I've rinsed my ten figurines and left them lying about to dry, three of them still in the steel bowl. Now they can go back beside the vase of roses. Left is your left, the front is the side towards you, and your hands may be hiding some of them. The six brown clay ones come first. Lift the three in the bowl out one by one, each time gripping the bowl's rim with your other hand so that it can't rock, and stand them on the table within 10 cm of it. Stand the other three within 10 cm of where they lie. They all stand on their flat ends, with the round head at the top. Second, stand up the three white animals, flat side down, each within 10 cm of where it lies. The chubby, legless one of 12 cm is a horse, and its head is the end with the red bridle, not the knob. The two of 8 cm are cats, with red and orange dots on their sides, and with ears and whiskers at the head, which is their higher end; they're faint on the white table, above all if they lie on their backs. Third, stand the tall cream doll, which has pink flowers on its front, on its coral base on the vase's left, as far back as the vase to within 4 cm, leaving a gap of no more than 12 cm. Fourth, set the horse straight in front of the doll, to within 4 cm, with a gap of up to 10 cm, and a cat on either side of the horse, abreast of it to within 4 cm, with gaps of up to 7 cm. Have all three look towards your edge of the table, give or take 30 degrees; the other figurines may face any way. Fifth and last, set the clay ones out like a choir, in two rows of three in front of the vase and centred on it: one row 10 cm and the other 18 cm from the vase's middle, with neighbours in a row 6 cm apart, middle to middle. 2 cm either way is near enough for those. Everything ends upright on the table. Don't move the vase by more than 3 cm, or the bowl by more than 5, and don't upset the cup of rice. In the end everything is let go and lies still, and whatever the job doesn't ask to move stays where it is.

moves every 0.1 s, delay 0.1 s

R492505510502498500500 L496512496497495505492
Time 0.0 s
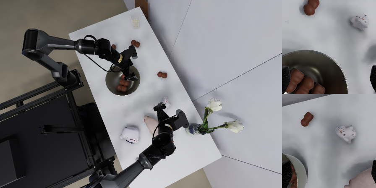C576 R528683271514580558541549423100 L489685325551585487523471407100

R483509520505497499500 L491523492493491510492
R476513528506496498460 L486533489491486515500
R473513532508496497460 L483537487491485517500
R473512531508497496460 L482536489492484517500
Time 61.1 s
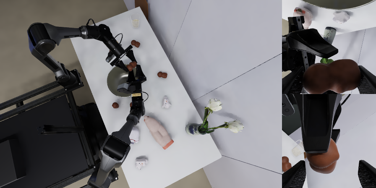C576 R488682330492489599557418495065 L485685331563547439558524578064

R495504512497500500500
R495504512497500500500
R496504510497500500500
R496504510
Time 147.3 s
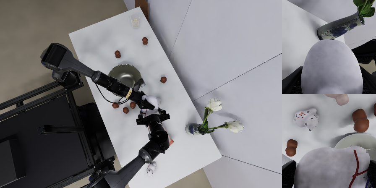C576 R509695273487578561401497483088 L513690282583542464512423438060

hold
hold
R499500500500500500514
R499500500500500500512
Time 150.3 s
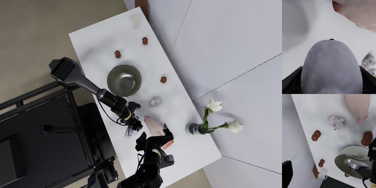C576 R514668249516578561415542469098 L488713253524587457578457455060

L477517470491498526490
L477516471491499526490
L477514471491499526490
L477513472491499526490
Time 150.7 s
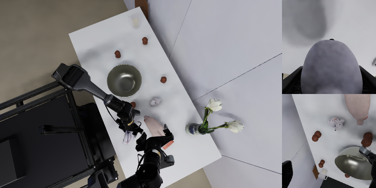C576 R514668248516578560415542469098 L483720244504586450588474461060

L477512473491500526490
L478516478492501523490
L481520483493501519490
L486520490496501512490
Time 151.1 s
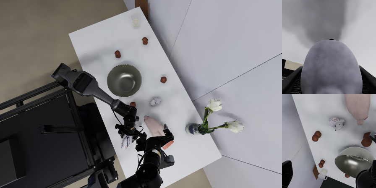C576 R514668248516578560415542469098 L478727236486581443593492465060

L491516494497501507490
L493507497498502504518
L495500497498501503518
L495500498498501503515
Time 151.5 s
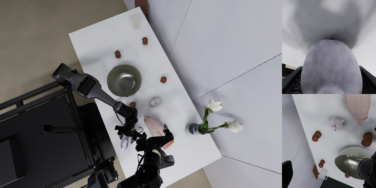C576 R514668248516578560415542469098 L476732235481579441594497466068

L495500499499501503500
L495501499499501503500
L495501500
L496501500
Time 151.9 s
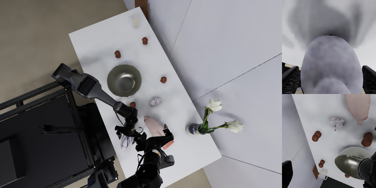C576 R514668248516578560415542469099 L476731234481578440594497466076

L497486503
L498473505
L499470505
L502467506
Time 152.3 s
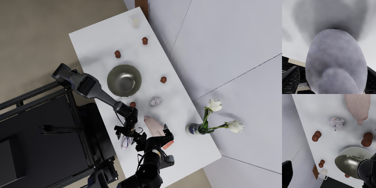C576 R514668248516578560415542469099 L475729234478577440593499464076

L502469506
L501473507
L500476506
L500480505
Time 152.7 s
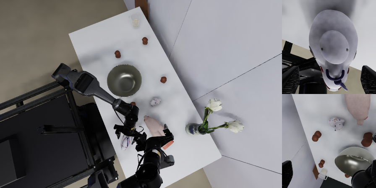C576 R514668248516578560415542469099 L476720236478577440593499464076

L500482504
L500484504
L500485504
L500485504
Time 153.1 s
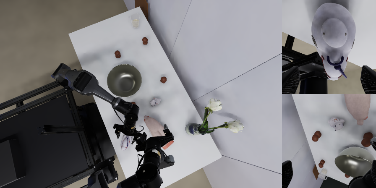C576 R514668248516578560415542469099 L476717236478577440593499464076

L500484504
L500487504
L501490503
L500493503
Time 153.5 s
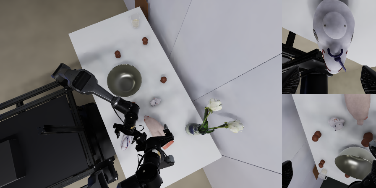C576 R514668248516578560415542469099 L476714237478577440593499464076

L500494502
L500494502
L500494502
L500495502
L500496501
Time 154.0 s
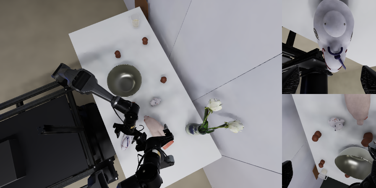C576 R514668248516578560415542469099 L476713237478577440593499464076

hold
hold
hold
hold
R496488498501500497500 L505501505500506494516
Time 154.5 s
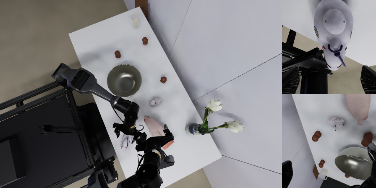C576 R514668248516578560415542469099 L476712237478577440593499465076

R492476496503500493500 L510501510500511488516
R489469495504500491500 L514501513500515483508
R488468495505500491500 L515502515500517482500
R492479497503500494500 L516501515500517482500
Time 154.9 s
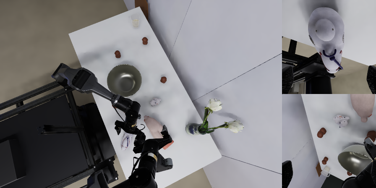C576 R512661247522574563419550470099 L479712240481579442589489455091

R496490499502500497500 L516500515500518481500
R498497501 L516501516501518481500
L516501516501518482500
L516500517502518482500
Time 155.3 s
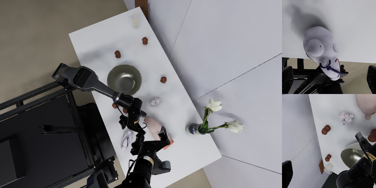C576 R510658246525572564421554471099 L484713245485583446575474439091

L517499517502518482500
L516500517502519482500
L516500517502519482500
L515500518502519482500
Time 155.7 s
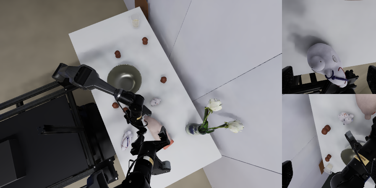C576 R510658246525572564421554471099 L489712251490586449556463426091

L516499519503519482500
L516499519503519482500
L516500520503519483500
L516501519503520482500
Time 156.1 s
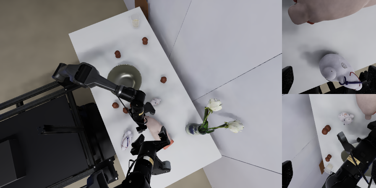C576 R510658246526572564421554471099 L493712257494588453532457416091

L517501518503519482500
L516501515503519482500
L514502512504519483500
L513504510504519483500
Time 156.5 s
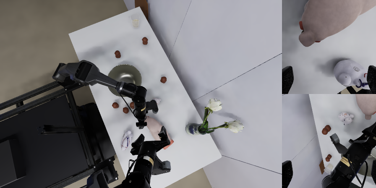C576 R510658246526572564421554471099 L498712263500590456506456410092

L512504508504519483500
L512504507504519483500
L512504505504520483500
L511504504505520483500
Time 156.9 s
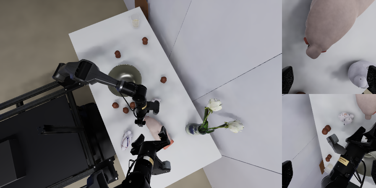C576 R510658246526572564421554472099 L501712265505591459480460410092

L511504504505519483500
L511504503505519484500
L511504502505519484500
L510504501505520484500
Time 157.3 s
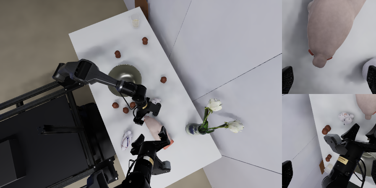C576 R510658246526572564421554472099 L503713266511591461455469416092

L510504501506520484500
L510504500506519484500
L510503500506519484500
L509503498506519484500
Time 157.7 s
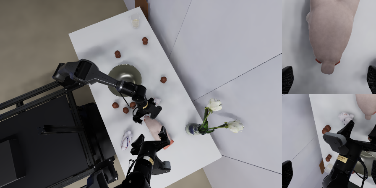C576 R510658246526572564421554472099 L506714267516591462437480425092

L508503497506520484500
L506502496505514488500
L503502495503508492500
L501501495501503496500
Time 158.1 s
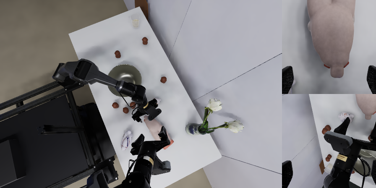C576 R510658246526572564421554472099 L508714267522591464421495439092

L501501495500502497500
L501501495
L501501495
L500501496
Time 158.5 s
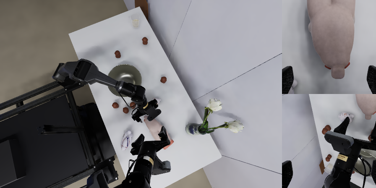C576 R510658246526572564421554472099 L508714267523590464420497440092

L500500497
hold
hold
hold
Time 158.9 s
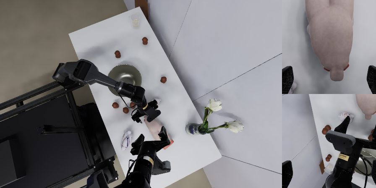C576 R510658246526572564421554472099 L508715266524590464419498441092

L504507492503501500500
L507514484506501500500
L508518484506501500500
L503523488505501503500
L501523495504500503500
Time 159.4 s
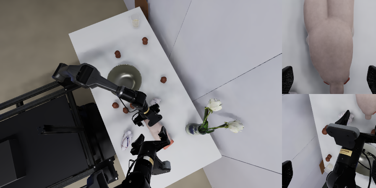C576 R510658246526572564421554472099 L511716261527591467418503443092

L502521498502499503500
L502520499502499503500
L503519498
L503519497
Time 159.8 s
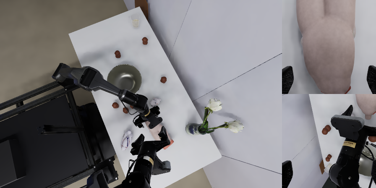C576 R510658246526572564421554472099 L511721260525592468418503444092

L503519497
L504517497
L504515498
L503511499500499500489
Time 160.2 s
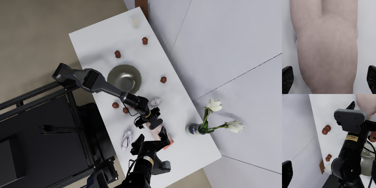C576 R510658246526572564421554472099 L512726259524592469417502444092

L502508500500499500489
L501507501501499501495
L500507501
L499507501
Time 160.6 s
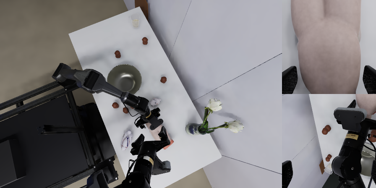C576 R510658246526572564421554472099 L513726258525592469418503443081

L499508501
L498507501501499502460
L498504501500500501460
L499502501500500501460
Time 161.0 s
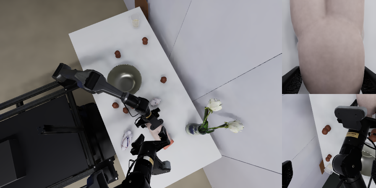C576 R510658246526572564421554472099 L513728258525592469418503443069

L499502501500500501460
L499502501500500501460
L498486501
L498471501
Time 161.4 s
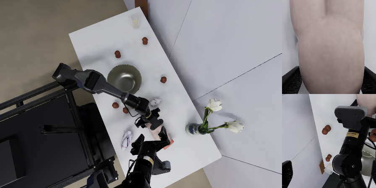C576 R510658246526572564421554472099 L513728258524592469418503443069

L499473501
L503476499
L507478498498499495490
L508479497497499495490
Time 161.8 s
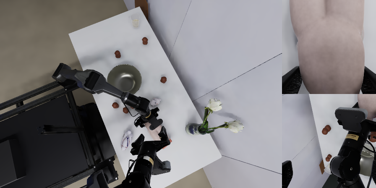C576 R510658246526572564421554472099 L510726259519594472417500444070

L508479497497499494490
L508479497497499494490
L508480497497499495490
L508482497497499495490
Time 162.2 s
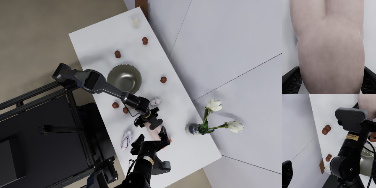C576 R510658246526572564421554472099 L510726260519594472417500444070

L508484497498499495490
L507487497498499496490
L506491498498500497490
L504496498
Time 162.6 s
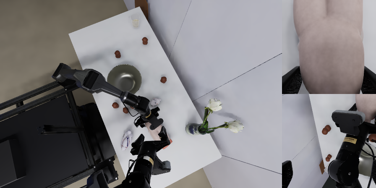C576 R510658246526572564421554472099 L511723259522593471418501443069

L502499499
hold
hold
hold
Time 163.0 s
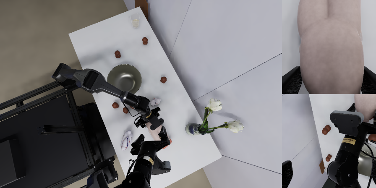C576 R510658246526572564421554472099 L512721259523593470418502443069

L499502501
L499502501
L499502501
L499502501
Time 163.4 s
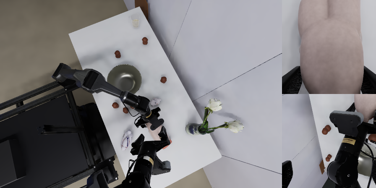C576 R510658246526572564421554472099 L512721258523592470418502443069

L499502501
R493509499496494497500 L504498509505504496490
R485517499493488494500 L508493515510508492490
R480524499490482491487 L512489521514512488490
R479526498489480489487 L515486524516513486490
R480526496488479488492 L516484524517514486490
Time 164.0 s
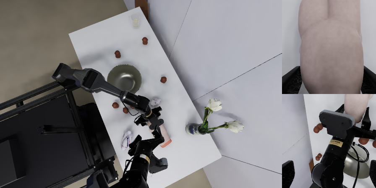C576 R506662247522574563426555462094 L514720261526593474414510450069

R480526495489479488500 L516483524517513486490
R480526494489479488500 L516482523517513487490
R480526494489479488500 L517481523517513487490
R480525493489479488500 L518480523517513487490
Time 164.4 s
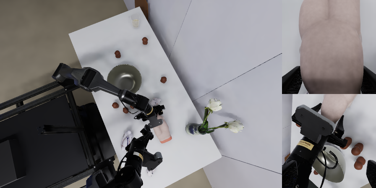C576 R497671246515579559445556438086 L518715268537592485410532471069

R481525492490479489500 L519479523518512486490
R482525491490478489500 L519477522518512486490
R482525491490478489500 L519475521518512486490
R482525490490477489500 L519474520518512486490
